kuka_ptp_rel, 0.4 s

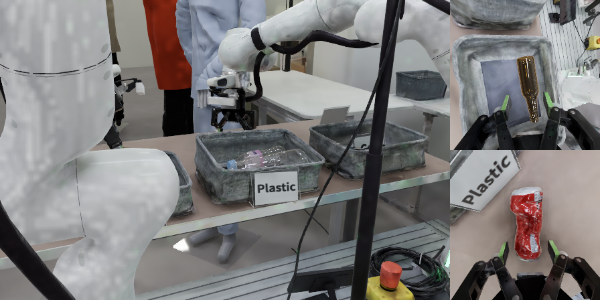R joints 35 36 -11 -82 17 113 -116, 605 -55 30, -13 11 -98, 66 75 -1, 76. L joints -4 -16 2 -140 -20 104 100, 348 315 112, -34 -32 -88, -94 10 32, 65. Camera -504 401 438, 88 -34 -34, -36 -93 0

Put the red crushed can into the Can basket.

R: PTP_REL {A1 0.10, A2 0.35, A3 0.07, A4 -0.25, A5 -0.20, A6 0.60, A7 0.30}
R: GRIP(32.5)
L: PTP_REL {A1 -3.84, A2 10.13, A3 -3.16, A4 15.53, A5 9.95, A6 2.37, A7 7.41}
L: GRIP(71.2)
